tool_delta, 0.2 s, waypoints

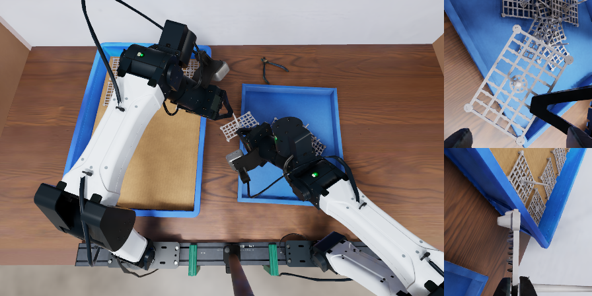R 49 590 250, -60 52 60, -36 -85 37, 2. L -6 524 284, 60 80 7, 72 -50 -48, 50. Camera 794, 0 94 34, 100 0 0

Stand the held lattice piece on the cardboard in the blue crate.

R500501500499499501498 L499499503500500500500
